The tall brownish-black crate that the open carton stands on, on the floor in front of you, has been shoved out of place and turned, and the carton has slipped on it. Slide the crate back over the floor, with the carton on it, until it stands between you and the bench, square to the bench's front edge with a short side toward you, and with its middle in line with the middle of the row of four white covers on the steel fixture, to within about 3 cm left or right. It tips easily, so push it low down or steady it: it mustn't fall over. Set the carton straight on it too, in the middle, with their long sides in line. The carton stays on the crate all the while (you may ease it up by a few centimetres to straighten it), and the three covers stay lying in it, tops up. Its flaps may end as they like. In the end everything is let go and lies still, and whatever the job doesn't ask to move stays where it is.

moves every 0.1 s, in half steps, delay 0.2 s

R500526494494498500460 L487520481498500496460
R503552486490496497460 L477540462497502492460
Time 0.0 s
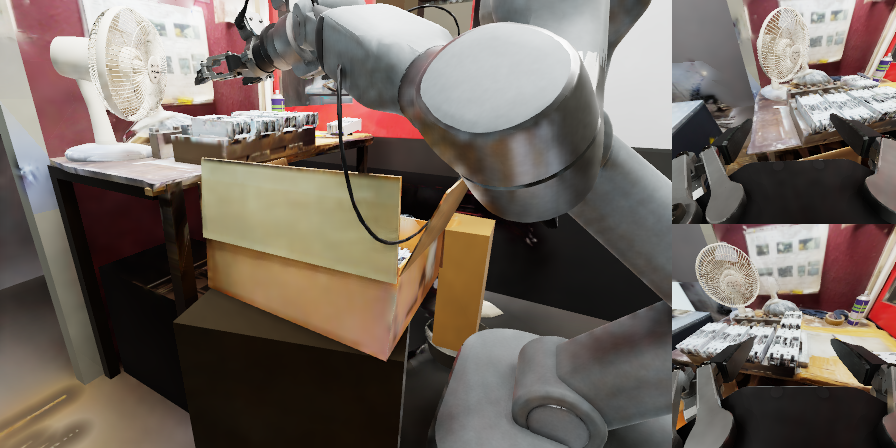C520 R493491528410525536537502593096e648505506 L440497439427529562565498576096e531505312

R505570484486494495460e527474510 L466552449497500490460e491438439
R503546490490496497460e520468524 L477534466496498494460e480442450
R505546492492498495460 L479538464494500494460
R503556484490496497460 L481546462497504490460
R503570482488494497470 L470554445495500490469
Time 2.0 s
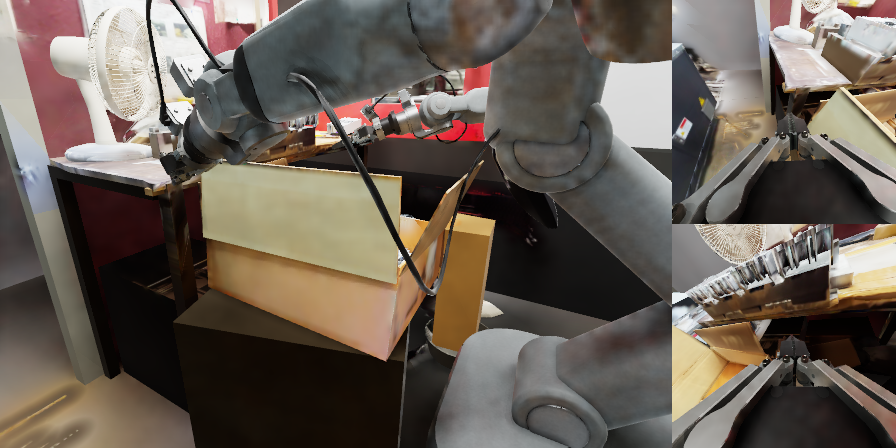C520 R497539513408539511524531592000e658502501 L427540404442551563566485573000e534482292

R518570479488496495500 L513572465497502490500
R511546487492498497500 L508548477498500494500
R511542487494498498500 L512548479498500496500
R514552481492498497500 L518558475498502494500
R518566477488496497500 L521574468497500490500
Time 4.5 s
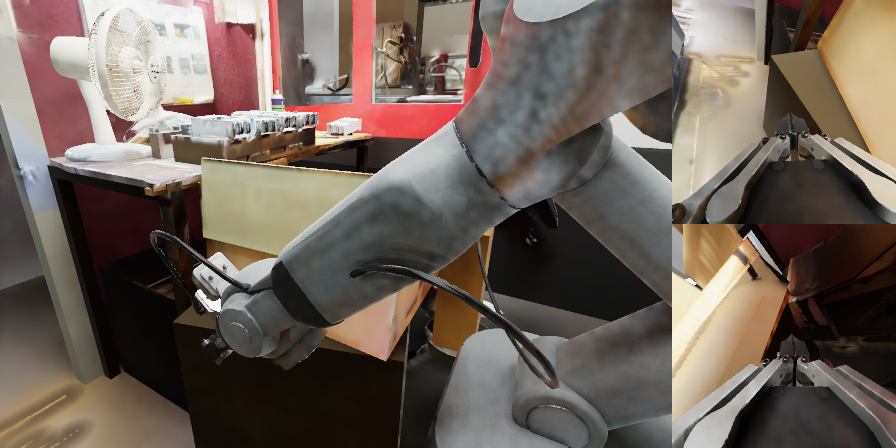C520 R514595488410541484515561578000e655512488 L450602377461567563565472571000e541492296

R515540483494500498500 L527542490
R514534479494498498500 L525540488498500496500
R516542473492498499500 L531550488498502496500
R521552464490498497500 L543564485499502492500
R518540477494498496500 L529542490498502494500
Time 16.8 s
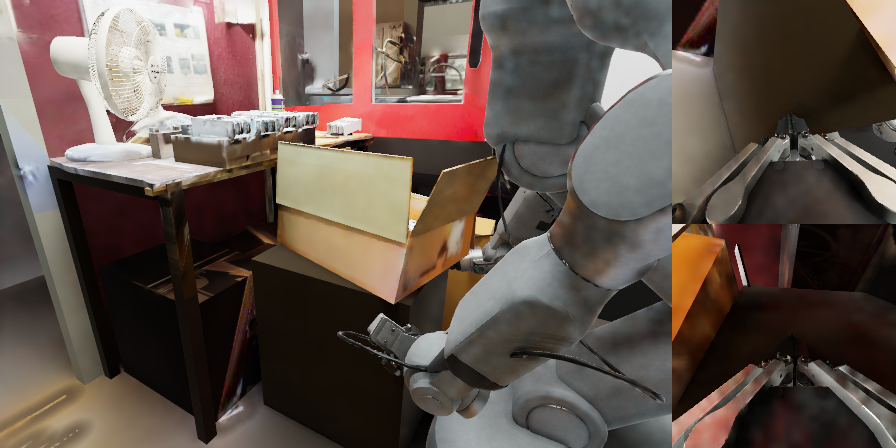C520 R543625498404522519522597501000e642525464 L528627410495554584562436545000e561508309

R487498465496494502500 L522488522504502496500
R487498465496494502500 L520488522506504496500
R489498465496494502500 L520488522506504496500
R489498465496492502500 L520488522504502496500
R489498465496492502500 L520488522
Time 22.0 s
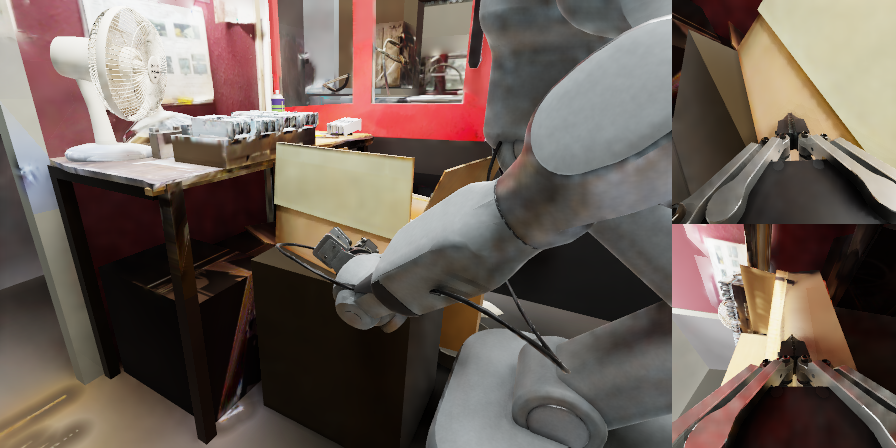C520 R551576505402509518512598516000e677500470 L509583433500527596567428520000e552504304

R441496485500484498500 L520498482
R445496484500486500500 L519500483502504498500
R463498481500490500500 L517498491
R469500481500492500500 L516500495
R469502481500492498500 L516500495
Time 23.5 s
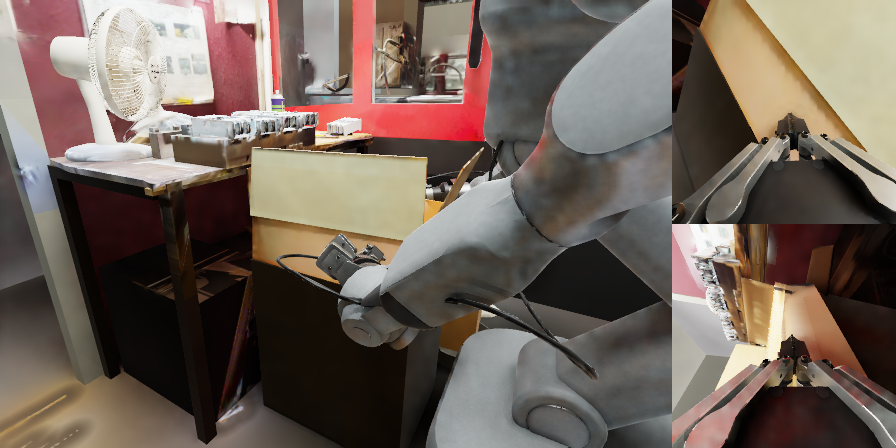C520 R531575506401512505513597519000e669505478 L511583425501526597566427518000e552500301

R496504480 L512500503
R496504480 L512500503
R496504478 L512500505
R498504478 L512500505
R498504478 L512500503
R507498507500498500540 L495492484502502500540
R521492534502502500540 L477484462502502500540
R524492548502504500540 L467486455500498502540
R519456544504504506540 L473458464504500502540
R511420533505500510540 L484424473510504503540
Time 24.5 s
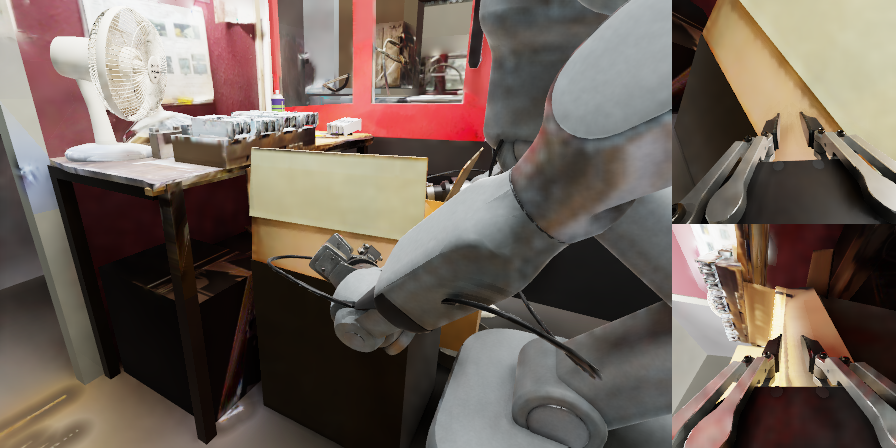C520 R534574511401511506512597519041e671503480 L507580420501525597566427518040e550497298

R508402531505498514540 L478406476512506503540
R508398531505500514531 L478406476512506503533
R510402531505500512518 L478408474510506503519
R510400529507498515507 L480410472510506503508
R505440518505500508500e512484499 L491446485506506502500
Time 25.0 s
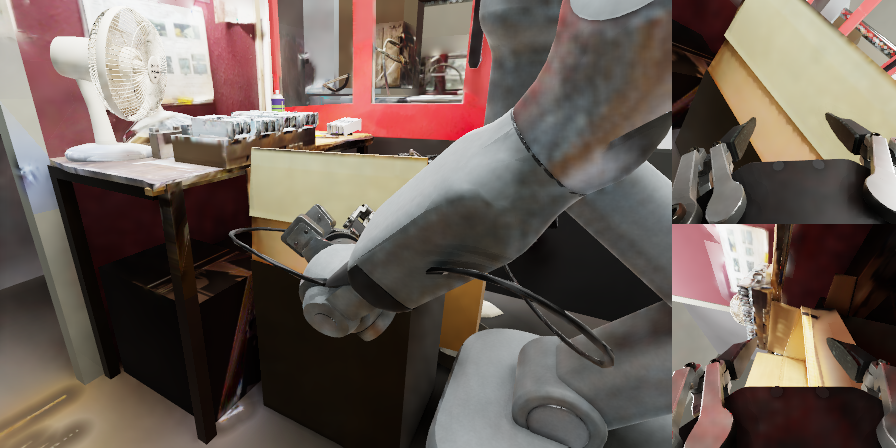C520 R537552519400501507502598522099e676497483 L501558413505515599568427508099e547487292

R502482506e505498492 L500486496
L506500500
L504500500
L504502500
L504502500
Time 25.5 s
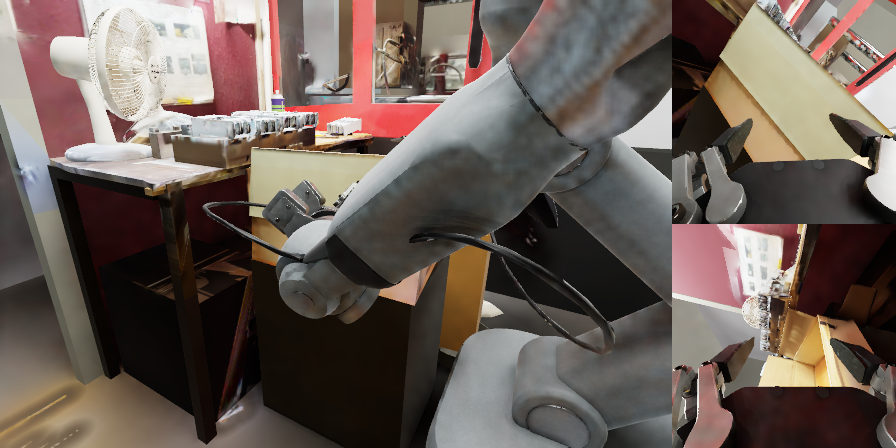C520 R537544521400497507498597524100e678493484 L499551411507513599569428505100e544481289

hold
hold
hold
hold
hold
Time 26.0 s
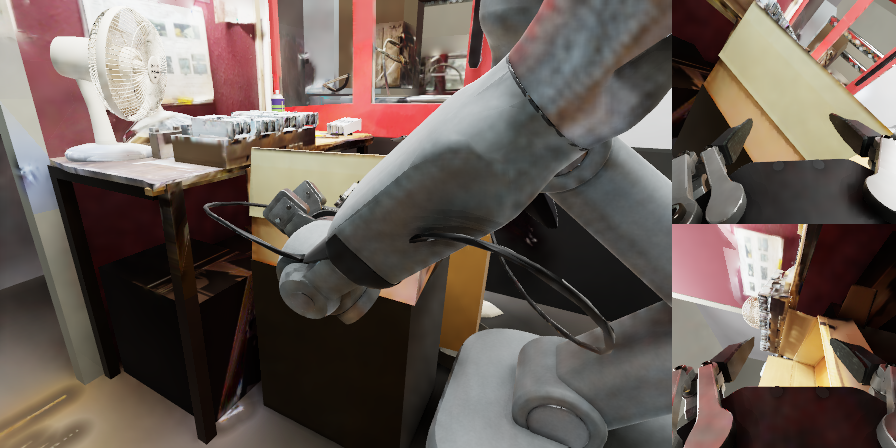C520 R537544521400497507498597524100e678493484 L499552411507513599569428505100e544481289

hold
hold
hold
hold
hold
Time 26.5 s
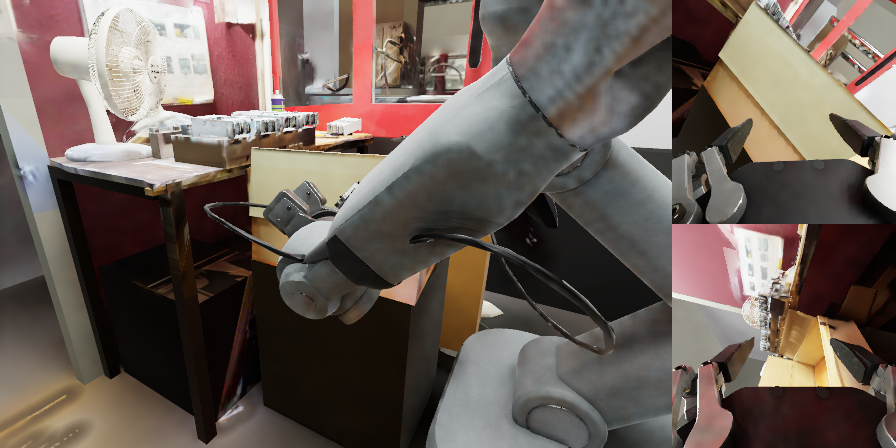C520 R537544521400497507498597524100e678493484 L499552411507513599569428505100e544481289

done
